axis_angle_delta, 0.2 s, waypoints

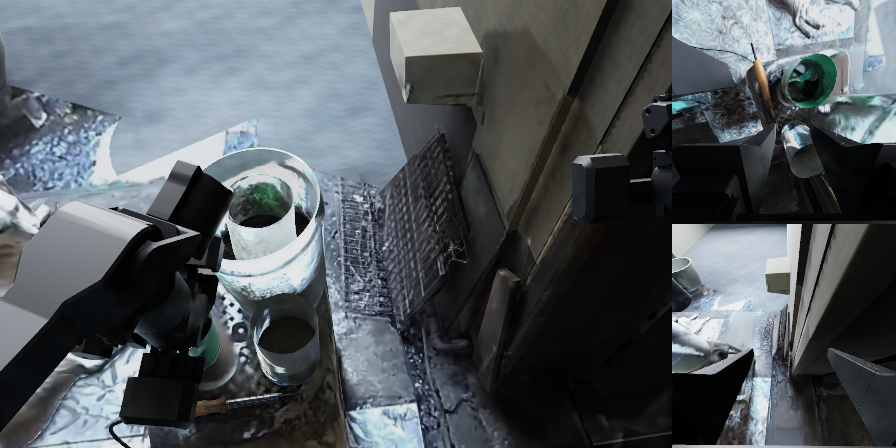R 353 -307 276, 74 1 -67, 0 -100 -2, 86. L 279 169 167, 20 0 -98, 96 -20 20, 40. Camera 13 52 700, 60 -8 -80, -14 -99 0

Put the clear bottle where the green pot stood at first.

right position: 0.0 0.0 0.0
left position: -0.3 -5.3 -0.1; rotation: 0.49 -0.10 -0.86 27.6; gripper: 4.0
